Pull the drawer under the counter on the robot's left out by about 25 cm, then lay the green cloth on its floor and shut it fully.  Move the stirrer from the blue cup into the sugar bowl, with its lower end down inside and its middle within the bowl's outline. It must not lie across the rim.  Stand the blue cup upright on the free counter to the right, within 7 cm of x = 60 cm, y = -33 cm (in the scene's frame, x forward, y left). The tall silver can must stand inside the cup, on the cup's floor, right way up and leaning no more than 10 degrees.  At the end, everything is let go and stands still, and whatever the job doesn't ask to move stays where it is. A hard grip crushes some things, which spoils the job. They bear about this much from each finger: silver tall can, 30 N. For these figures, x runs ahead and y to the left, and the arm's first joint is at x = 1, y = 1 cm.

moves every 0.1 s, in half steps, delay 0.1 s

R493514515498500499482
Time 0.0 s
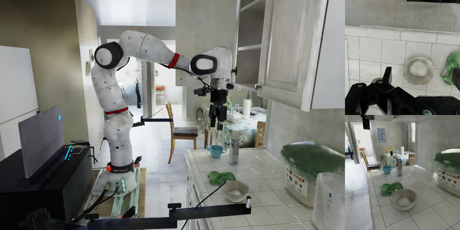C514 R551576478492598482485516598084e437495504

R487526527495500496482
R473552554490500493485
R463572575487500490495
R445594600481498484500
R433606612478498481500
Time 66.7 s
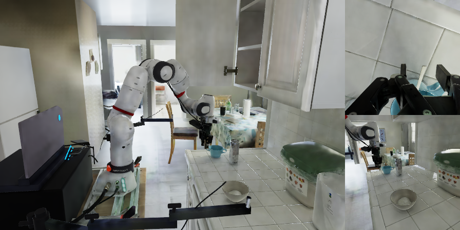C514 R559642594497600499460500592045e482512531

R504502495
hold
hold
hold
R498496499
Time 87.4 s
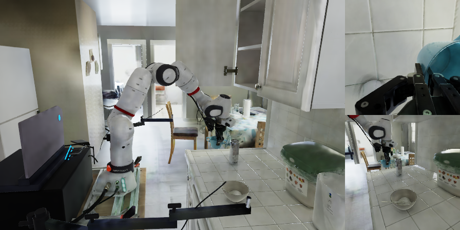C514 R580633592497597525495474597004e487515529

R472420381495500497496
R462456350495496497496
R453480326495494496496
R448488317497492497496
R444486317499492497496
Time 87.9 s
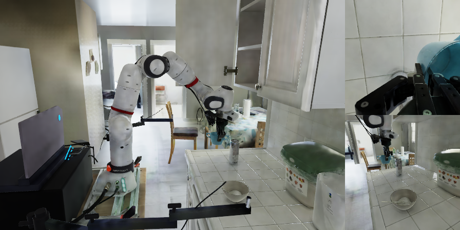C514 R576622569496597524493476597004e476505520

R444482322500492496496
R449480324502492496496
R457480328503492495496
R470480327503492495496
R483480327503492495496
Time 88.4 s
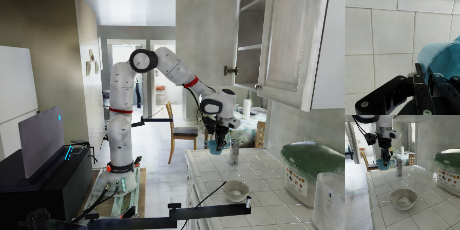C514 R568623533495597523488476596004e467500510

R500482328500492496496
R516484329500492496496
R535486329499492497496
R554486327497490497496
R577492324496490498496
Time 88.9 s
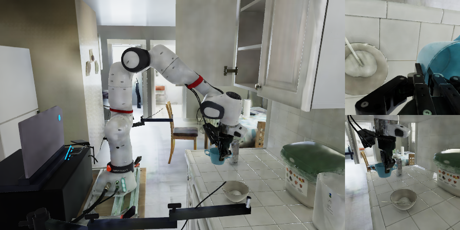C514 R565621500495597525484474595004e466500504

R593498323496490500496
R606504324496490500496
R617508325495490502496
R620508327495490502496
R625508326496490500496
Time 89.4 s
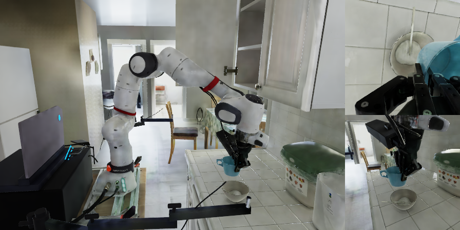C514 R576619468495597525479474594004e479507496

R622514332496490500496
R620518337496490500496
R605544364496492500496
R595570390497492501496
R575608429498494499496
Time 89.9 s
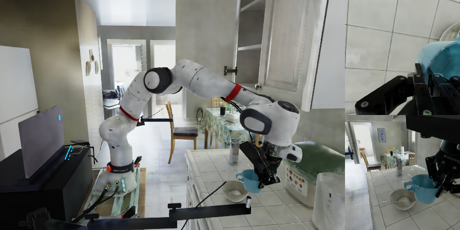C514 R591622440493597524474475593004e496523484

R561634458
R548634478
R543620487495500496496
R541590488494500495496
R538564489494500493496
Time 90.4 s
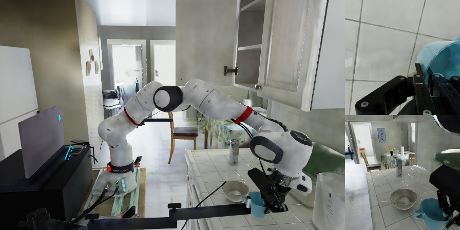C514 R594645434489596525473473592004e505540477

R536544488494500493496
R535536487495502491496
R535524487493502490496
R534514489495502491496
R531508490494500493496
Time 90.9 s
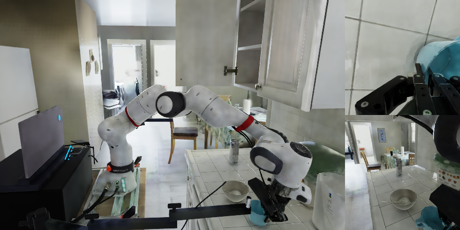C514 R595653433489596525472473592004e507545476

R530504492494500493496
R530504492494500493496
R530504492494502493496
R525504494496502494496
R516504494
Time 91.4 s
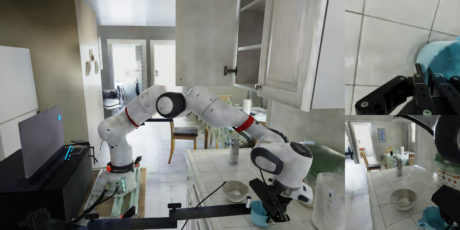C514 R598653433491597524471474592004e508545476

R508504497
R503502497
hold
hold
hold
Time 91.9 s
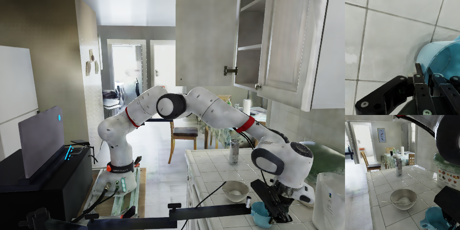C514 R599654432493597523471476593004e508546476

hold
R499502502499500502536
R499502502499500502536
R499500502499500502534
R497500501499500502524
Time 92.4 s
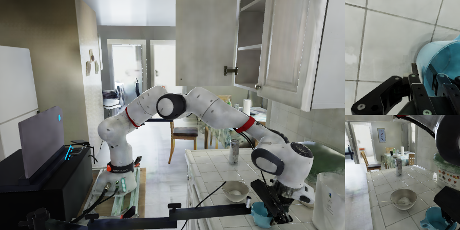C514 R599654432493597524472475593020e508546475

R498498499497498501516
R498498499497498501506
hold
hold
hold
hold
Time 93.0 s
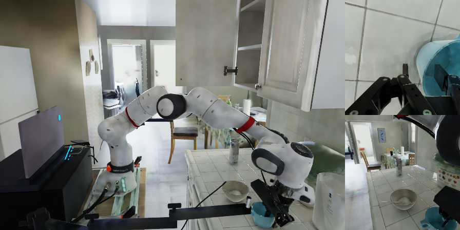C514 R600654432493597523472476593040e508547476

hold
R496498498
R496498498
R498478495
R501456489
R502420490
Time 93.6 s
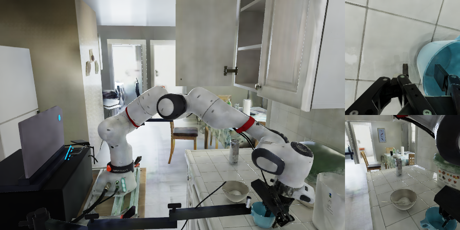C514 R600654432493597522471477593040e508546476

R501388494
R495378529503504499540
R493382558503504499540
R488408611501506498540
R479434658501506498532
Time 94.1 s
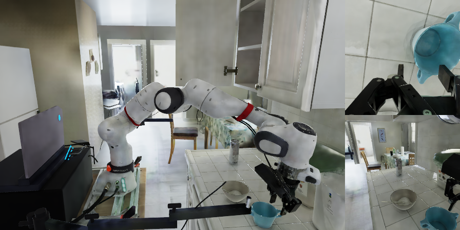C514 R604636433497598520472480594056e505539479

R477454692497506497523
R472464703495508496514
R467466705494508493505
R463464699494508493500
R460464691495510491500
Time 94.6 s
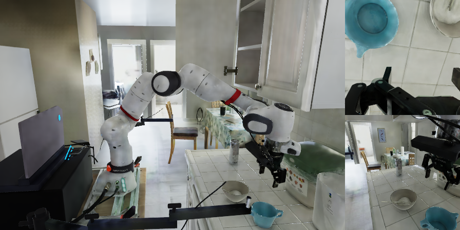C514 R607628467501599517475484595084e499523493

R462462685493510490500
R464462682493510490500
R469462682493510490500
R471464681493510490500
R475464678493510490500
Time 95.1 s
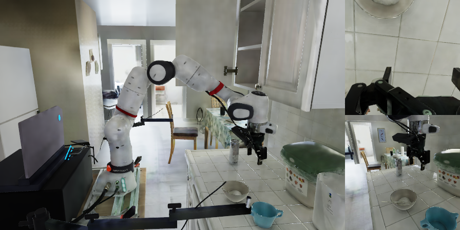C514 R606622504508599512479490597084e489513506

R478466675493510490500
R482466672493510490500
R484466671493512490500
R489466671493512490500
R490470668493510492500
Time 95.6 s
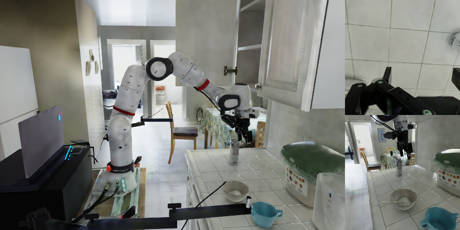C514 R604616540515599507483496598084e484509516

R497474664493510492500
R504484643494508493500
R511498624497508497500e519528555
R513512586497506501500e525530545
R517520554497506503500
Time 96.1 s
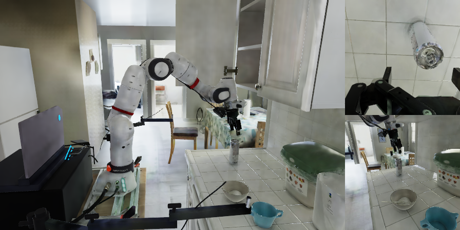C514 R602611571521598504486499599084e482510525

R516518523497504503500
R514512502497504503500
R510506492497504503500
R507502490
R506502492
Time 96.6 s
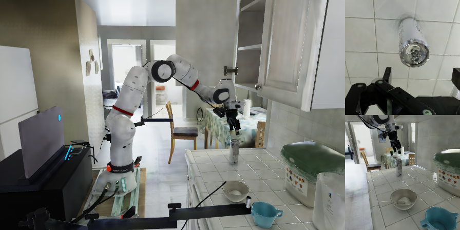C514 R603613577522598503487499599084e484513529

R503504493
R503504495
R500504496
hold
hold
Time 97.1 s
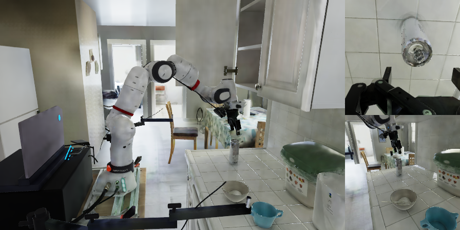C514 R604613576521598502488500599084e485513529

hold
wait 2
R498520499
R498542499
R498562499
R500574500
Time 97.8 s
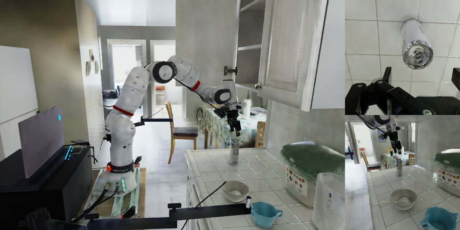C514 R604616576519598501489501599084e486514530

R504576502
R504574502
R504562502
R504552502
R502532501
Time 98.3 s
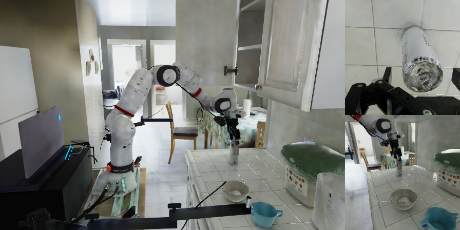C514 R604629576518598500489502599084e490518532

R502516501
R502504501
hold
hold
R500498500504498495474
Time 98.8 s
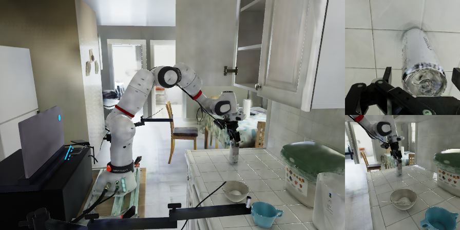C514 R604632576518598500489502599084e491520532

R498500499503500497474
R495498496503500499477
R495496496500500500487
R495494497
R495494497
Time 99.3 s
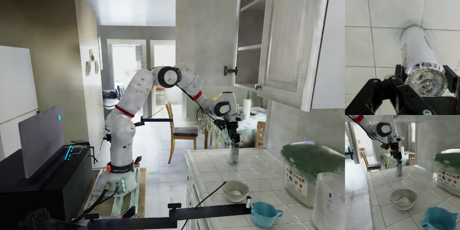C514 R604633576520598501488501599058e491520532

R496494498
R498496499
hold
hold
hold
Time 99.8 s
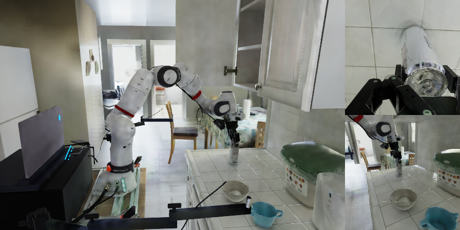C514 R604632576520598501489501599058e490519532

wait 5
R498482499
R499462497
R499430479
R497406463
R495404421
R492416384
R485442347
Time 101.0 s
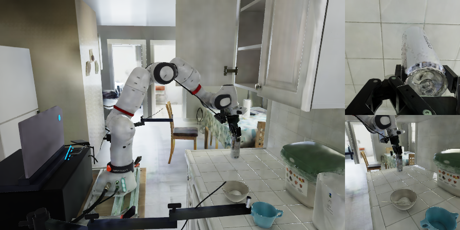C514 R605619570521598501490501599058e487514528

R479462327
R474474323504496502500
R473476326505496503500
R475476330506494501500
R480474334505494498500
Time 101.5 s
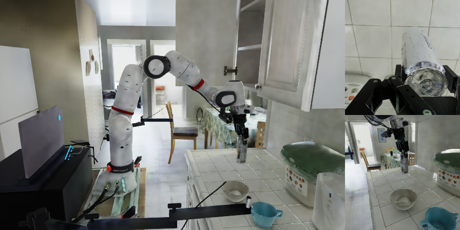C514 R603612536519598499490503599058e480507517

R482472335505496498500
R485472337505496498500
R487472338505496498500
R487472338505496498500
R487472338505496498500
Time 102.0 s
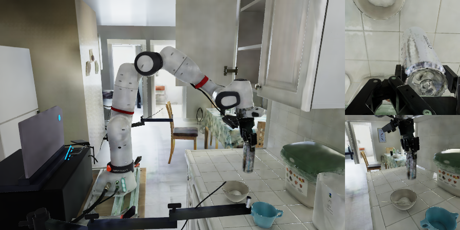C514 R600608501520598500490502599058e475504508

R490472337505494498500
R493472336505494498500
R499470336503494499500
R504484339503496499500
R511502344503496499500
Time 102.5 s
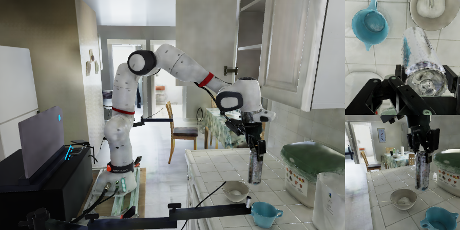C514 R596604467520598500490502599058e474503501

R519530368503494499500
R525552390503494499500
R530554426503494499500
R534548452
R535528472
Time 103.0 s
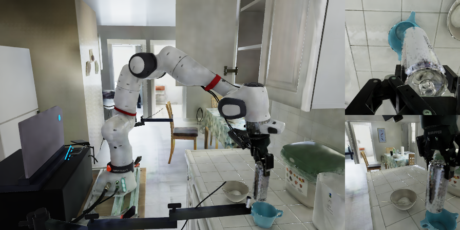C514 R593609444519598501490501599058e478506495

R535512486500496496500
R535502492501496494500
R532498493501496494500
R529500494501496494500
R528502493500496496500
